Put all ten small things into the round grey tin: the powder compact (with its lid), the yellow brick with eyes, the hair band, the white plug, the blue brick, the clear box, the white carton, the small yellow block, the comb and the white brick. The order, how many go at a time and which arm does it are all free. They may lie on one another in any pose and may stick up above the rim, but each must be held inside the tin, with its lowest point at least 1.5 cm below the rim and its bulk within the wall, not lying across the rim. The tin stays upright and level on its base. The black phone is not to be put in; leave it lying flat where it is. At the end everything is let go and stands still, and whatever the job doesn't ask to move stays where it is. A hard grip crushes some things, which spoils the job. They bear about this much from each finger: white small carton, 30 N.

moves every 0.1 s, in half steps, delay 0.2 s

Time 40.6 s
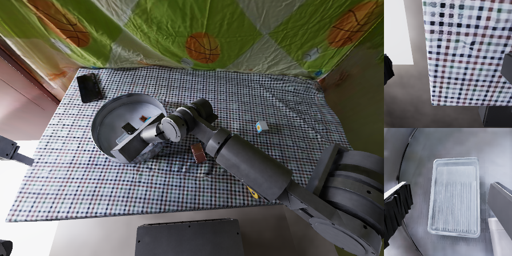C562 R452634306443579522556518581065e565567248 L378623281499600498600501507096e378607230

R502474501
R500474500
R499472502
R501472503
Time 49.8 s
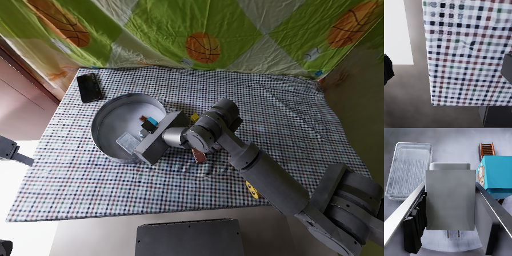C562 R469631311447576537557500582031e579586244 L378623281499600498600501507096e378607230

R502508501500500500514
R500502500500500500512
hold
hold
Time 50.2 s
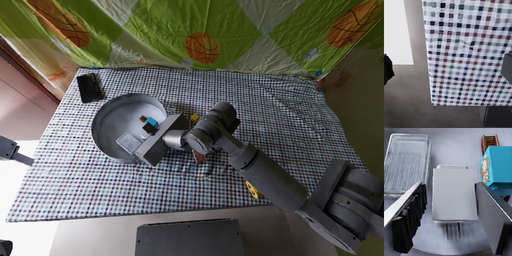C562 R469634311447576537557500582044e580587245 L378623281499600498600501507096e378607230

hold
hold
R500488500
R500476500
R500470500
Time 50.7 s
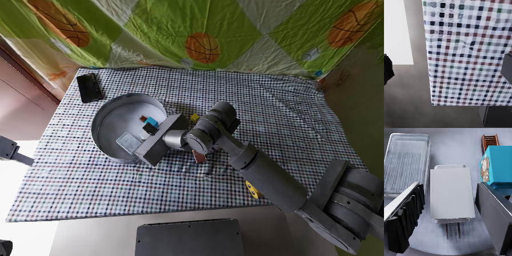C562 R469633311447576537557500582044e580587245 L378623281499600498600501507096e378607230

R500470500
R499472502
R499472502e503490520
R499472502e503490520
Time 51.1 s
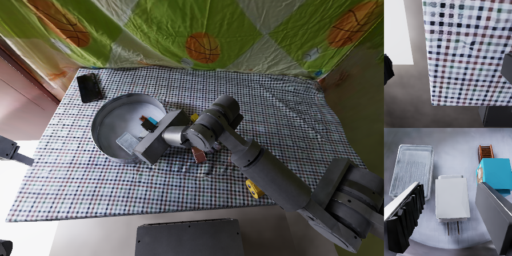C562 R469627311447576537557500582044e580586247 L378623281499600498600501507096e378607230

R503472504
R500472500
R500484500
R499494502
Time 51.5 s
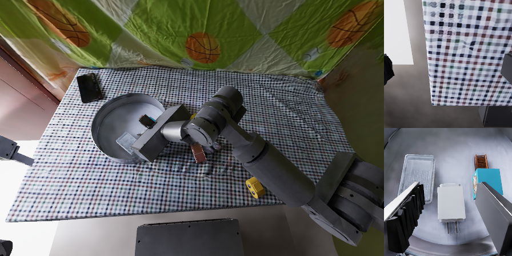C562 R469622311447577537557500582044e580584249 L378623281499600498600501507096e378607230

hold
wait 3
R512502504498500499500e505502503
R544508516493506496500e517510507
R584514533488514494500e533522510
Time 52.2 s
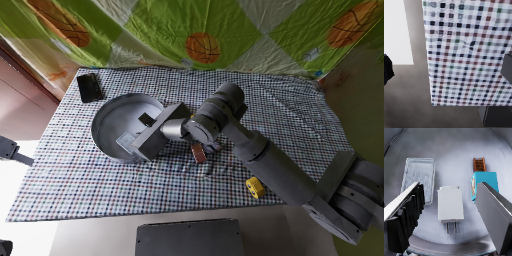C562 R469620312447577537557500582044e580584250 L378623281499600498600501507096e378607230

R626520548484522492500e552530513
R665524555481528490500e567540515
R700524553479532489500e580542515
R726520546478538486500e590544513
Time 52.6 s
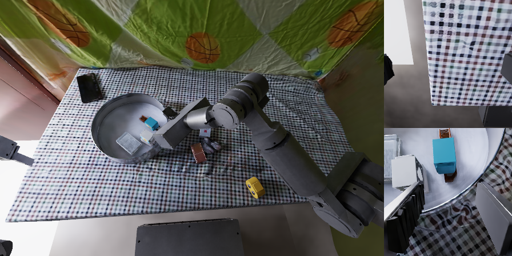C562 R496624320458584534569506572044e591590252 L378623281499600498600501507096e378607230

R744518535479540484500e595540509
R751510521481542485500e599538504
R747504503481542485500e600534503
R730498487482540486500e595526500
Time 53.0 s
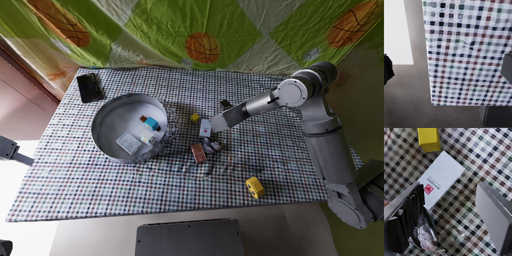C562 R547627327477593529588507548044e609598254 L378623281499600498600501507096e378607230

R703492478486536488500e585520497
R668488473489530490500e573516495
R622490474493524492500e554510496
R572494483497514494500e531506496
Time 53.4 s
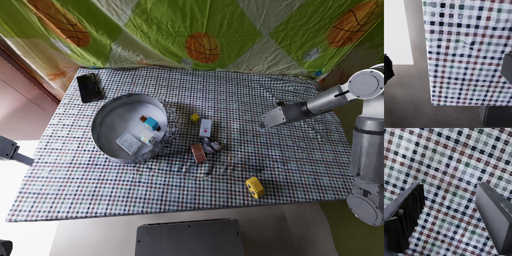C562 R590625322492597521597503523044e626603254 L378623281499600498600501507096e378607230

R528498494e512502499
R504500500
hold
hold
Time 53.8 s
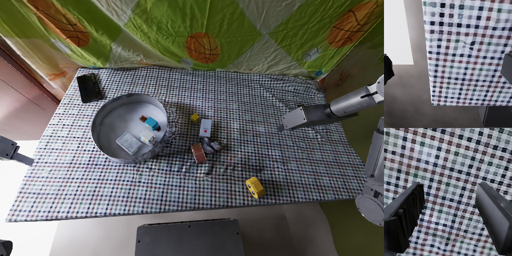C562 R599625320496598520599501517044e632604253 L378623281499600498600501507096e379607231

hold
L515502510e507498504
L559508538503504499500e527494517
L617512570506510497500e553488532
L669510591509514496500e578480545
L713506598511516497500e596470555
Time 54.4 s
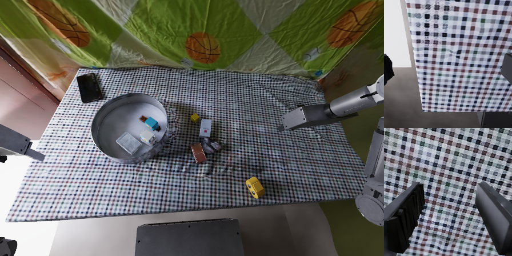C562 R599625320496598520599501517044e632604253 L391625290500600501600500504096e385605235

L744498594515516497500e608458557
L759488579519516499500e614448553
L759478561521516499500e616440550
L743472546523514499500e610434540
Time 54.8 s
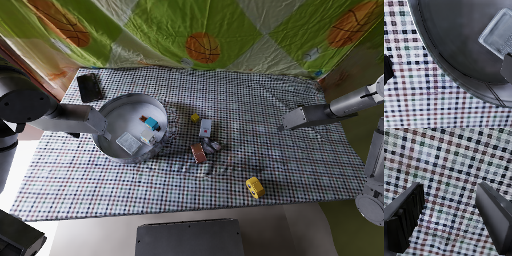C562 R599625320496598520599501517044e632604253 L442625310503599512600498493096e406597245

L712470530524510501500e600436530
L671470517522508500500e585442519
L624474508516506499500e562454512
L571482503509502500500e537472506
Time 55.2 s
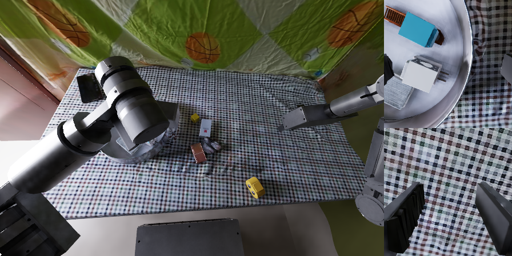C562 R599625320496598520599501517044e632604253 L487619317505596529599499485096e425585252

L526492502e515488501
L504498500
hold
hold
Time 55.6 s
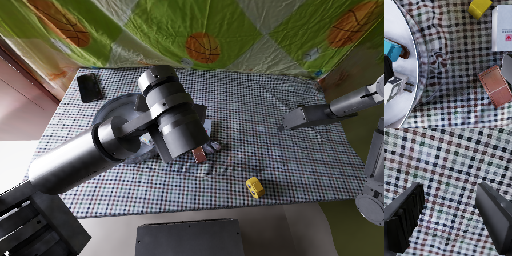C562 R599625320496598520599501517044e632604253 L496617318506594532599500484096e432580253

hold
L512506504e504498500
L538522509504502500500e518492496
L570538514509502500500e533486493
L586550518512502499500e546478490
L590552522514502498500e552474487
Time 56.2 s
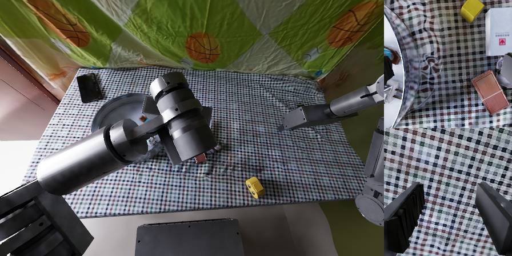C562 R599625320496598520599501517044e632604253 L502621319506594535599500483096e435579252

L581548527514502498500e554472483
L567538528514500498500e549474485
L548524525514500498500e537478485
L526512516510502498500e521488491
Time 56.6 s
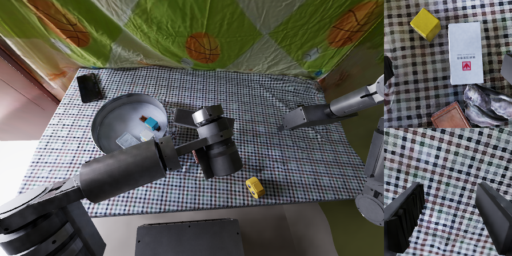C562 R599625320496598520599501517044e632604253 L521631325508589544598500482096e445574250

L509504505e508496497
hold
hold
hold
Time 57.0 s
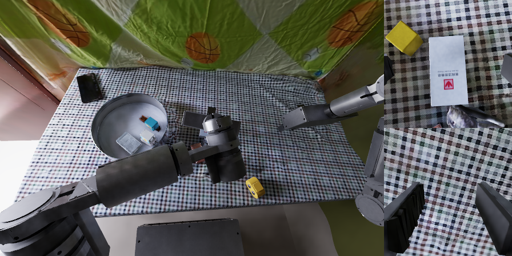C562 R599625320496598520599501517044e632604253 L525634328510587549598500481096e449572248

hold
L500512500500498500495
L499524502500496500495
L500528500499494502492
L500528500499494502492
L500526500500498500492e501494503
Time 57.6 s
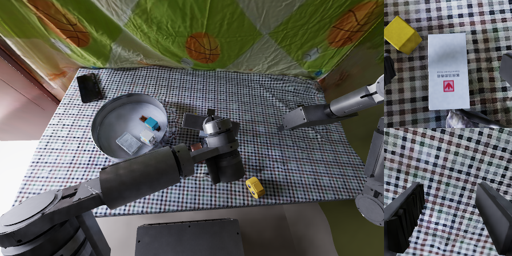C562 R599625320496598520599501517044e632604253 L525638328508587549599500484088e451571247

L500524500500500500492e495498506
L496518503502500501492
L500514500500500500492
L500512500500500500492
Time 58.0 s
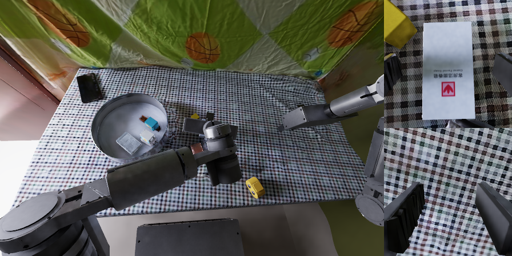C562 R599625320496598520599501517044e632604253 L526642328507587549599500485079e452570246

L500506500500500500492
L498502499500500500492
L500500500500500500492
L500500500500500500492
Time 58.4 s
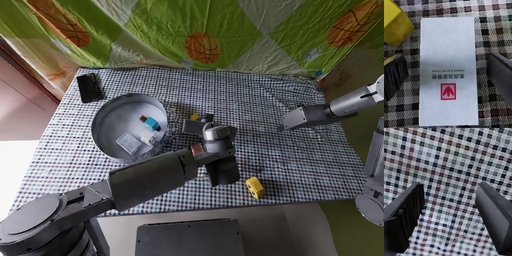C562 R599625320496598520599501517044e632604253 L526644328507587550599500485068e453571246

L500500500500500500492
L500500500500500500492
L500500500500500500492
L500500500500500500492
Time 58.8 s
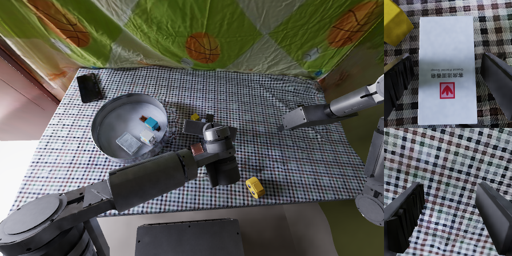C562 R599625320496598520599501517044e632604253 L526644328507587550599500485057e453571246

L500500500500500500492
L500500500500500500492
L500500500500500500492
L500500500500500500492
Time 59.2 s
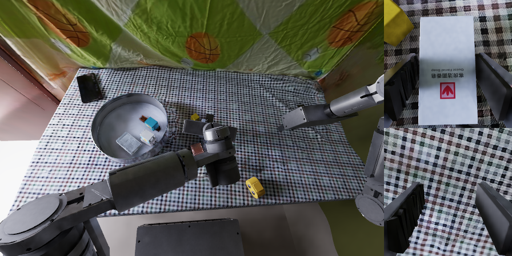C562 R599625320496598520599501517044e632604253 L526644328507587550599500485046e453571246

L500500500500500500492
L500500500500500500492
L500500500500500500492
L500500500500500500495
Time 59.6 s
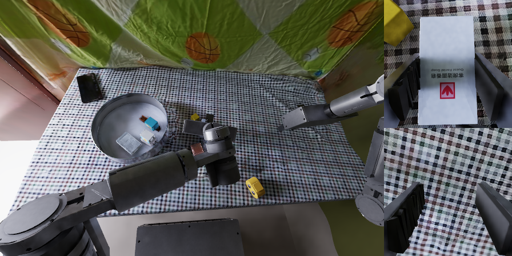C562 R599625320496598520599501517044e632604253 L526644328507587550599500485040e453571246

L500500500500500500495
L500488500500500500506
L500476500
L500472500e484486526
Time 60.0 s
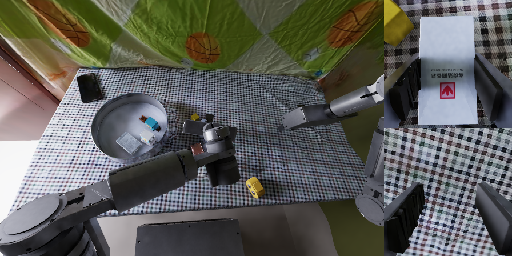C562 R599625320496598520599501517044e632604253 L526644328507587549599500485039e452570246

L500472500e483484527
L497470505
L501472503
L499484502
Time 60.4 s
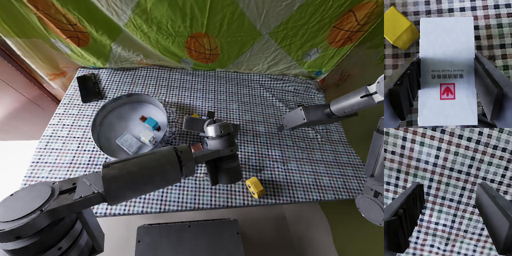C562 R599625320496598520599501517044e632604253 L526638327507587549599500485039e450569250

L500496500
hold
hold
hold
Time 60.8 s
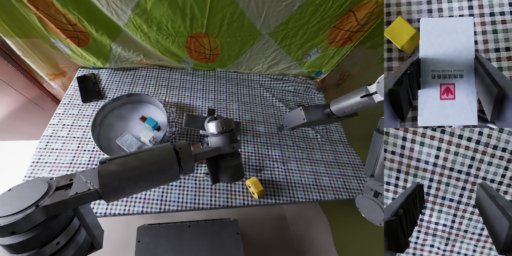C562 R599625320496598520599501517044e632604253 L525635328507587550599500485040e448568252

L491498500499498502500e494502503
L465492502496492503500e477512510
L432478505495486502500e454524519
L402464510494480499500e433534524
L379452516496474498500e424536524
L365442522498470499500e425534519
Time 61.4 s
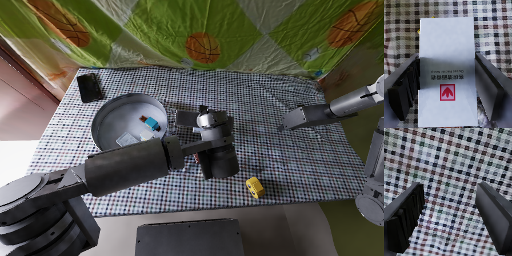C562 R599625320496598520599501517044e632604253 L512630329501588547600501495040e440572254

L365440522501470498500e431528516
L383448516502474496500e443522511
L426468509501482498500e466514505
L471490503500492500500e487504502
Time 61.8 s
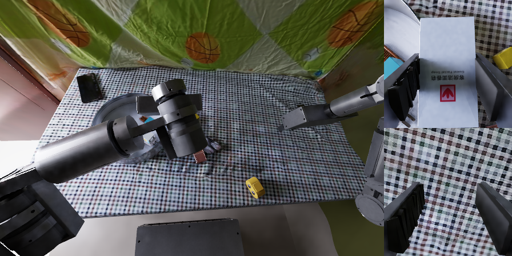C562 R599625320496598520599500516044e632604253 L484618332492588546599500517040e428577258

L496498500
hold
hold
hold
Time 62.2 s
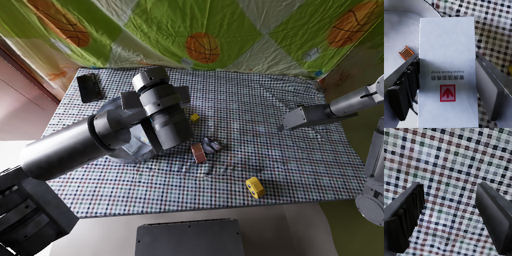C562 R599625320496598520599500516044e632604253 L480617333490588546598500520040e423580258

L456528515501484498500e482514495
L355586539503450499500e443544484
L275628542503428504500e417562473
L308604522503442504500e430548475
L415546503501476503500e468522488
L484510501
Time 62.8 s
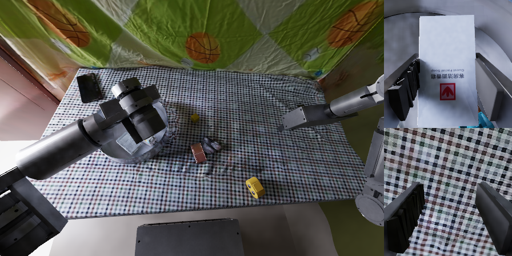C562 R599625320496598520599500516044e632604253 L449634340474587542584499554040e414587255

hold
hold
hold
L500508500
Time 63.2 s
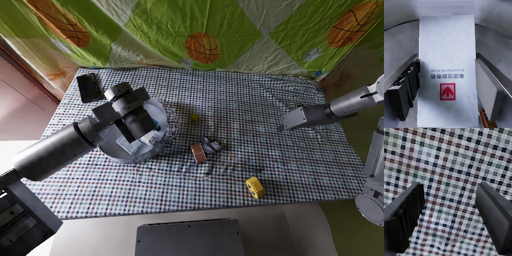C562 R599625320496598520599500516044e632604253 L442638340470587540580500559040e410589254

L500516500
L500518500
L500510500
L498510499
L500512500
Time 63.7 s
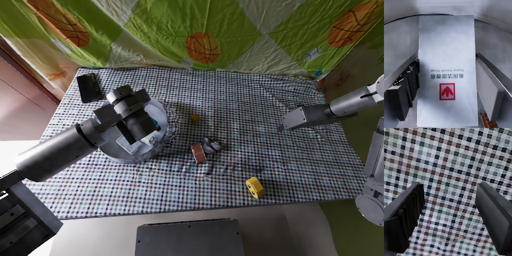C562 R599625320496598520599500516044e632604253 L442640340470587540581500559040e410590253

L501508498
L498502499500500500514
L500500500500500500513
hold
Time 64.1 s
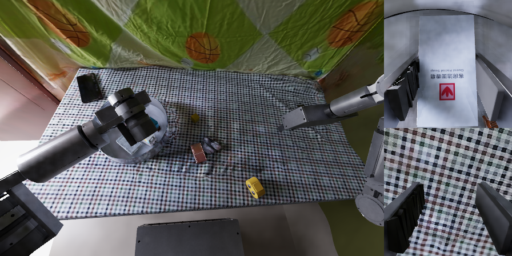C562 R599625320496598520599500516044e632604253 L442642340470587540581500559045e410590253

hold
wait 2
L500488500
L500476500
L500472500
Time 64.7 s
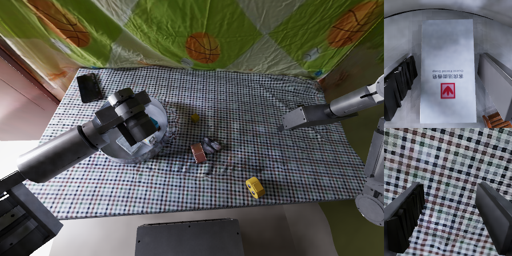C562 R599625320496598520599500516044e632604253 L442641340470587540581500559054e410590253

L500478500500500500537
L499484502500500500537
L502492501500500500513
hold
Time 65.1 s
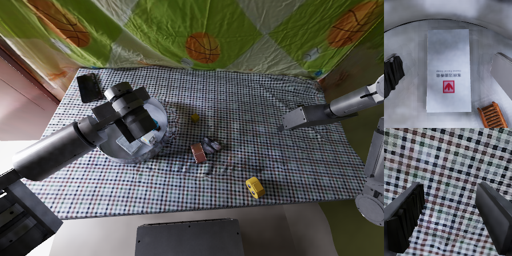C562 R599625320496598520599500516044e632604253 L442637340470587540581500559084e410589254

hold
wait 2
L525490495498510499500e507498499
L588464478496534498500e525494500
L651432457495560497500e543486500
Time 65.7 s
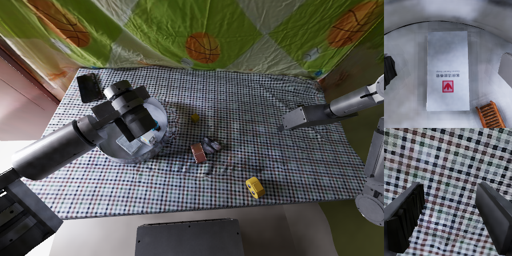C562 R599625320496598520599500516044e632604253 L444636340471587540581501558091e411588254

L678414440495574497500e554482501
L658418436496568498500e549482501
L602444452500546500500e532488499
L540478480501518498500e512496499
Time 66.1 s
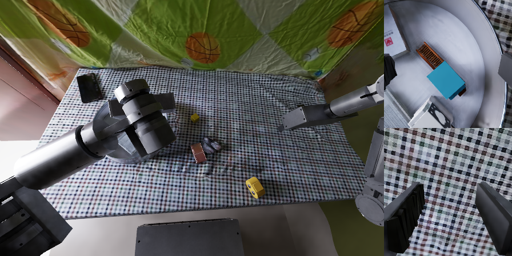C562 R599625320496598520599500516044e632604253 L474622330491589545599501517091e419586254

L506496497
hold
hold
hold
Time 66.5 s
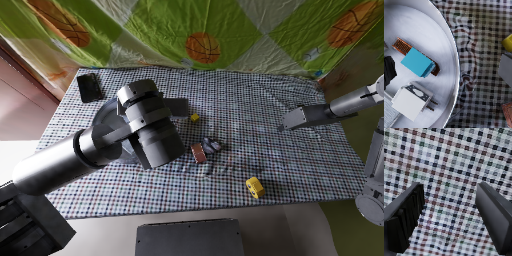C562 R599625320496598520599500516044e632604253 L483617326498589546600500503091e424584254

L524510497500508500500e508500497
L582532486500528500500e528498490
L641554468502550501500e549496480
L675564449504560500500e560494472
L675562438505560498500e562492472
L646550441505550498500e552492473
